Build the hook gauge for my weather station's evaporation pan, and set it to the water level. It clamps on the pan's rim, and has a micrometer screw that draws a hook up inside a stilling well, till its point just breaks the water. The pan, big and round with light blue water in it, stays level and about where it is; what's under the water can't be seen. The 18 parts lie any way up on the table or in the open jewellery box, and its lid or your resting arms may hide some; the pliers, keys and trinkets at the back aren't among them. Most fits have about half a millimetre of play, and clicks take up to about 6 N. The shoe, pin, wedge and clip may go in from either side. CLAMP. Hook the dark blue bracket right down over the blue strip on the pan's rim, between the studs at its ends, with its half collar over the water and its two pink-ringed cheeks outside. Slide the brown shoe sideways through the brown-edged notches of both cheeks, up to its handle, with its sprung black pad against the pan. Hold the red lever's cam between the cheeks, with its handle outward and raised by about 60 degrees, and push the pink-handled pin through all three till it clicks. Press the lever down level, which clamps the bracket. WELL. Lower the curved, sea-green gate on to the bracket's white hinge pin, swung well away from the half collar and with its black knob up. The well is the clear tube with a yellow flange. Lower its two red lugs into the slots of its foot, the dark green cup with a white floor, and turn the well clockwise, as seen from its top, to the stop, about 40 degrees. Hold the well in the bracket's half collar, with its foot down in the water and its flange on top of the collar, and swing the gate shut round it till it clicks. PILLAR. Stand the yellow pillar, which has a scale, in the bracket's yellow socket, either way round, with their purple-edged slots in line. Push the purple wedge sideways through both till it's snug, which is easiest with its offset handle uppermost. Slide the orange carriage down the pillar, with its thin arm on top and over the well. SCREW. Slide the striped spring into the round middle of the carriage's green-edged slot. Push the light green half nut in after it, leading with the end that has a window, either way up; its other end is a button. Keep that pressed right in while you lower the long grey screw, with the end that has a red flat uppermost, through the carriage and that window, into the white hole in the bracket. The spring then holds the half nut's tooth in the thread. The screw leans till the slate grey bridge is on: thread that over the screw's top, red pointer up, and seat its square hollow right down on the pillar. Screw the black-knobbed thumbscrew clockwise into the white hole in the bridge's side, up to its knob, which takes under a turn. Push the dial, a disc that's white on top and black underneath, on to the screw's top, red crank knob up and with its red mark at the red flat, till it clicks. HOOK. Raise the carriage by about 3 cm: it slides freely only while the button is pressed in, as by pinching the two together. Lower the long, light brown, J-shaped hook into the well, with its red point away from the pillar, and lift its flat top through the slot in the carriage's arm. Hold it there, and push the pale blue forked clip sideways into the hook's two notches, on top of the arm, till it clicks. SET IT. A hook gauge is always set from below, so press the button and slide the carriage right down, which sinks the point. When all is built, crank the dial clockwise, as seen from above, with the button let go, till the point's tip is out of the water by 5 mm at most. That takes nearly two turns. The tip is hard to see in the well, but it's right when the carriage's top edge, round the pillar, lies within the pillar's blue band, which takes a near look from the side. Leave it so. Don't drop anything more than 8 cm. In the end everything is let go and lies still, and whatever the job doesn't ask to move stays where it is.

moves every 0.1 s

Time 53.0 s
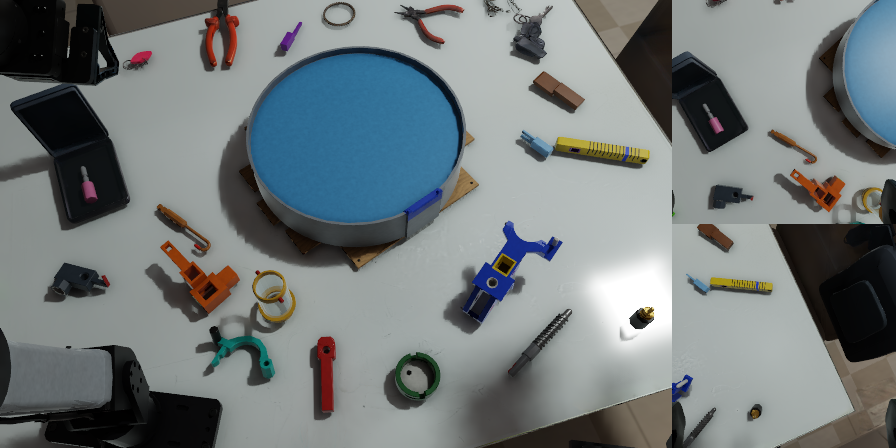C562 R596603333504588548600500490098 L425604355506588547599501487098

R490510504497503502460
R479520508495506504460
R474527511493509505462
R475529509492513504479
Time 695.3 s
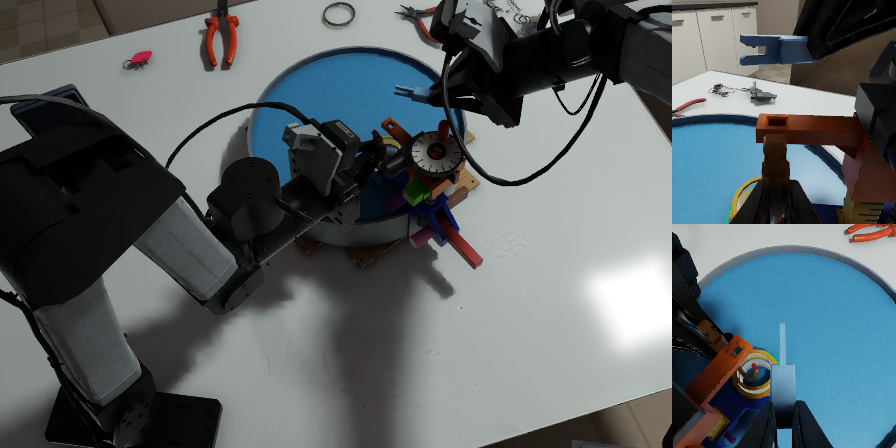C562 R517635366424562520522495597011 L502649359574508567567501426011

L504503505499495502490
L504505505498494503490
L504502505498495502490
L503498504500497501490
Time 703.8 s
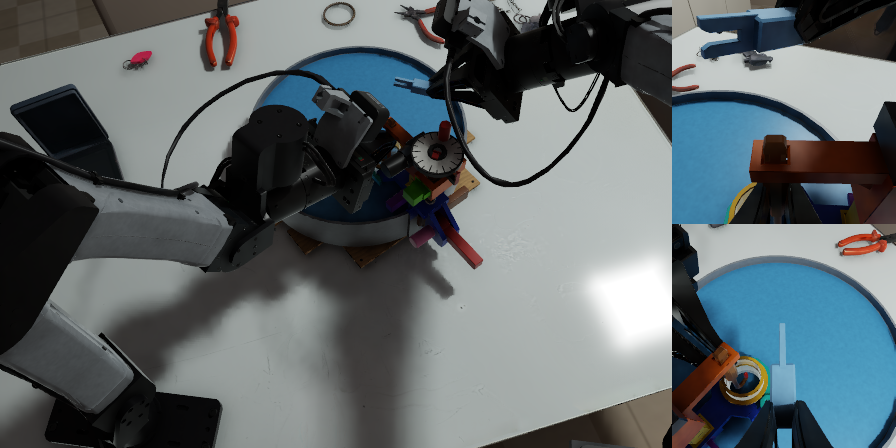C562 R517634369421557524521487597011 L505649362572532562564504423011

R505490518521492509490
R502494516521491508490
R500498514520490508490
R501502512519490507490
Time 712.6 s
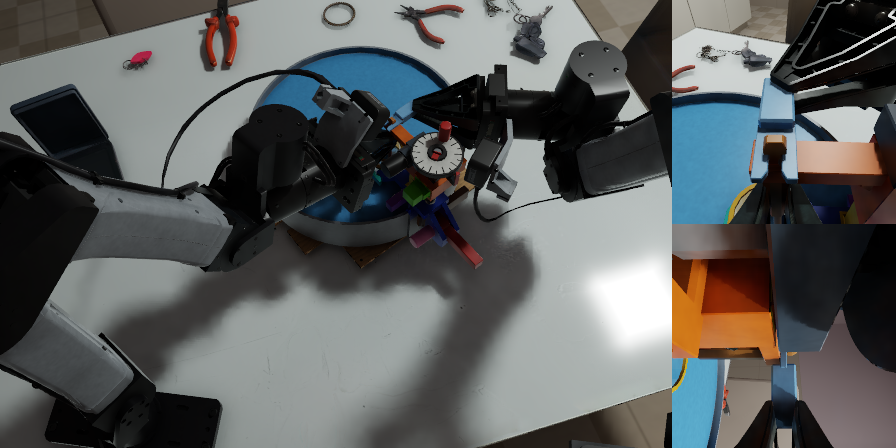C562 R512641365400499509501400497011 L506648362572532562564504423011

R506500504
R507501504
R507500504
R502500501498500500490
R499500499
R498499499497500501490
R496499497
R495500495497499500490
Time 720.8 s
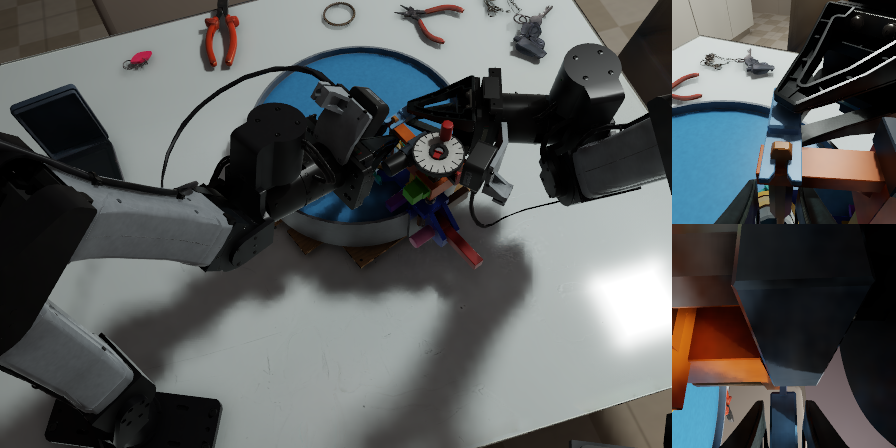C562 R510640363400499509501400499020 L505647362572529563565504424020

R518500513 L480499485
R518501512 L482498484
R516500507498501500500 L483500492498499501500
R515496507498502501500 L484508498496498503500
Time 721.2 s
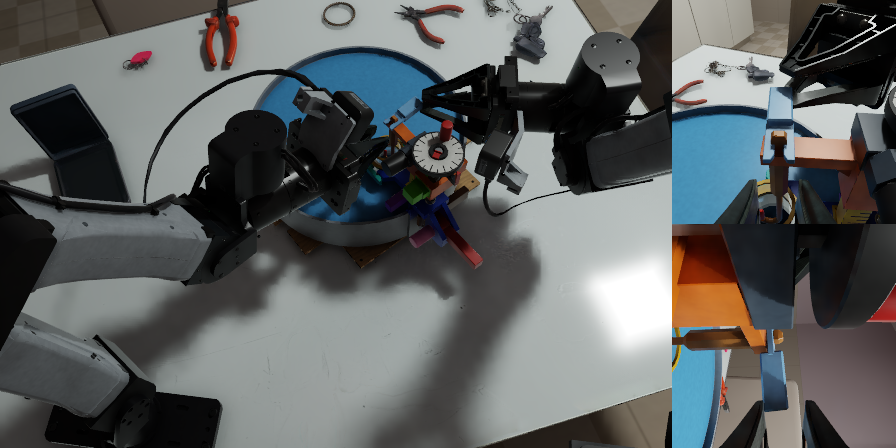C562 R515639366401499510501400498020 L502643359572527563565504424020

R516492508498503501500 L483511500496498503500
R514490505498502501500 L485508500497498502500
R510490501 L487509499497498502500
R508488500499501501500 L488508498497499502500
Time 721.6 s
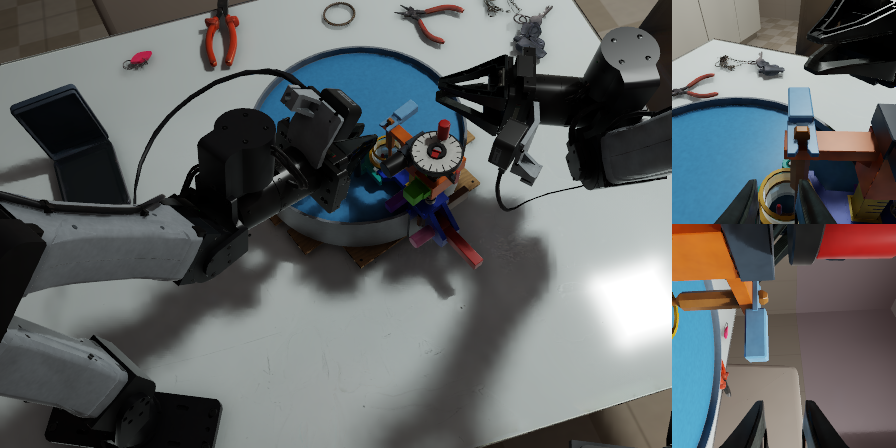C562 R520637369401498514502400500020 L498644361571527565567504426020

R507487499 L489508498497499502500
R506488499 L489508498497499502500
R507489499 L490509498497499503500
R506491499500500500500 L490510498496499503500
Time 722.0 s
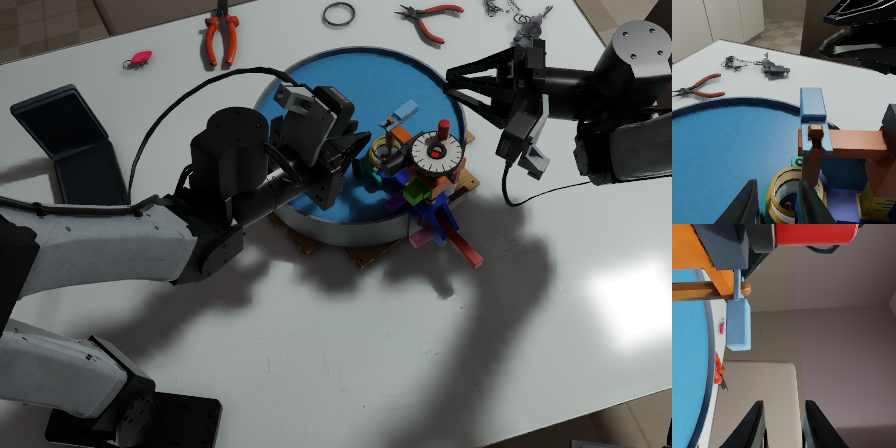C562 R521635369401498515502400501020 L497643361570527566568504427020

R504492499 L491510497497499503500
R502493498 L493509497497500502500
R501495497 L494509496497500502500
R501495498 L494509496497500502500
R501496498 L495509496497500502500
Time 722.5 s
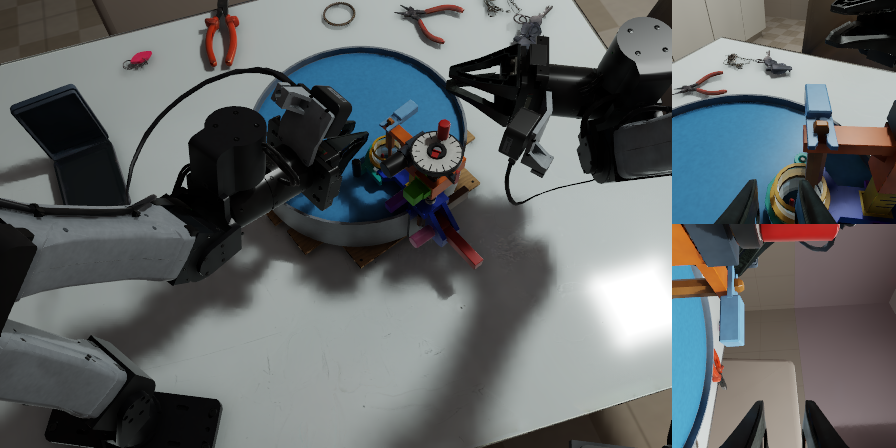C562 R522634370401498516502400501020 L496644361569528566568504427020

R501496498 L494509496497500502500
R501498498 L496507497498500502500
L498504498
L499502499
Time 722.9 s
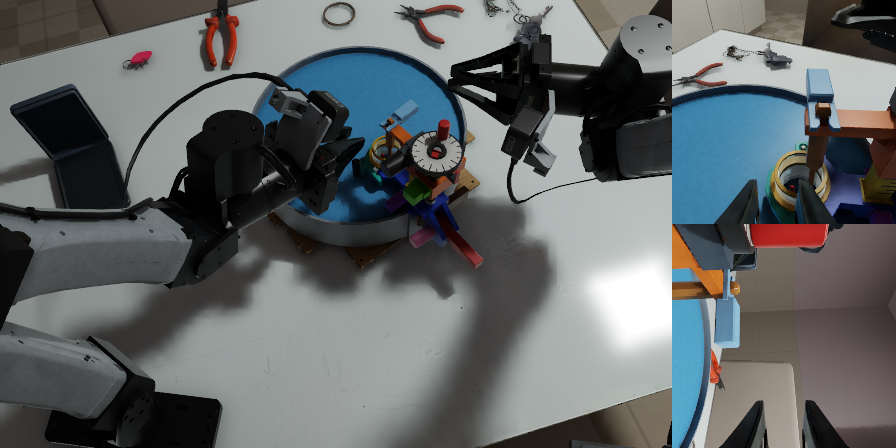C562 R523633369401498515502400500020 L495645361569530566568503427020

hold
hold
R506486499497504502540 L490501508500496500500
R512473497493507503540 L480500516500493500500
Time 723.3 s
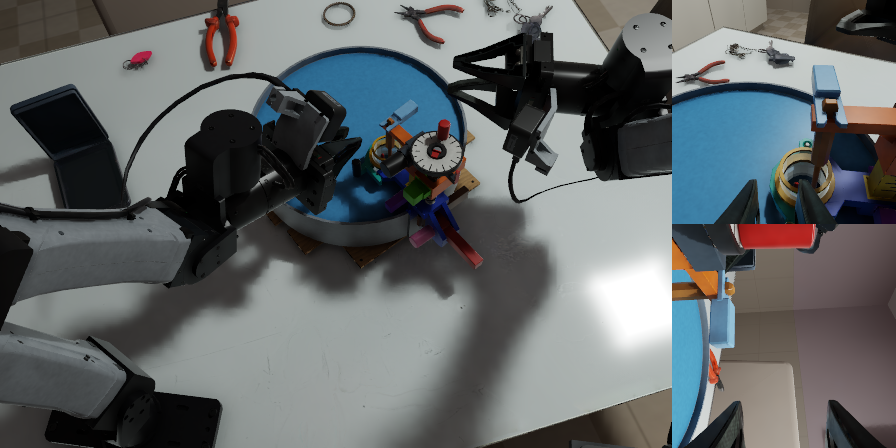C562 R523632369401498515503400501041 L494645361568530566569503428020

R517463496491510504540 L473500521500490500500
R512464492485512507539 L482499514500494500500
R506469489480514509526 L493500506
R500479488475514512508
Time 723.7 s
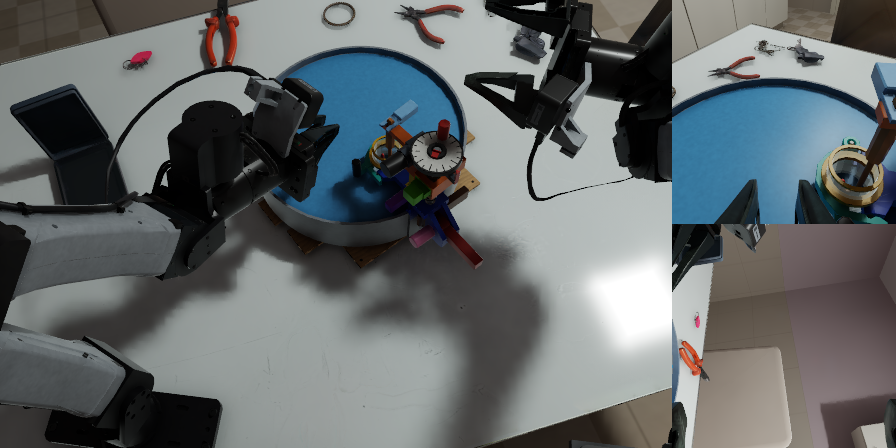C562 R528615365404494527509401510097 L487646366563531572575503434020

R497482488475514513500
R494490489473513514500
R491495488473512514500
R491500488473512515500
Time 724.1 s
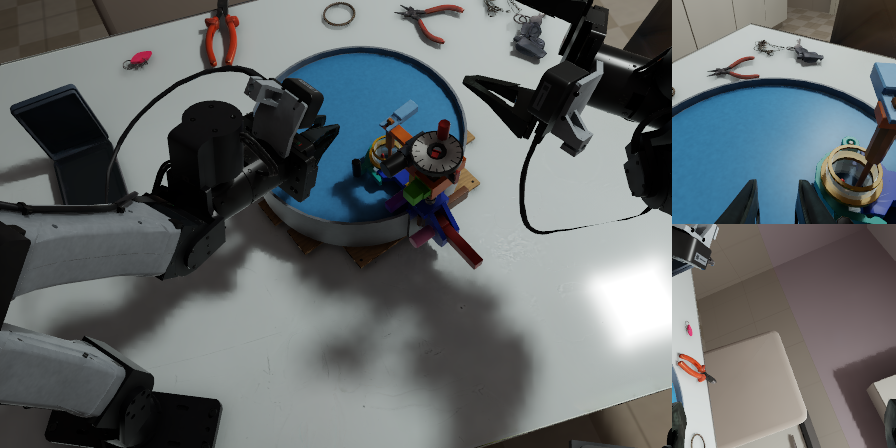C562 R527608360408490538522406527097 L487646366563531572575503433020

R492504488473512515500
R494508489473511516500
R495511490473511516500
R495516490473511516500
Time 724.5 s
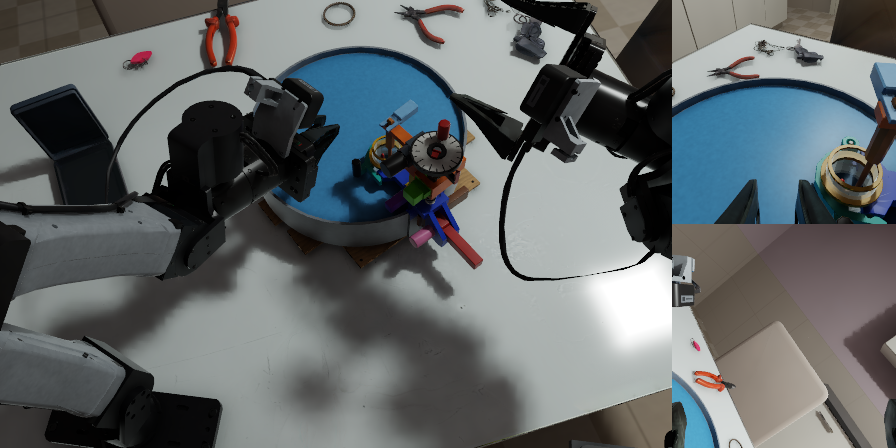C562 R525605354413486548538419545097 L487646366563531572575503433020

R495519489473511516500
R497523490473511515500
R499525491473511515500
R500529491474511515500
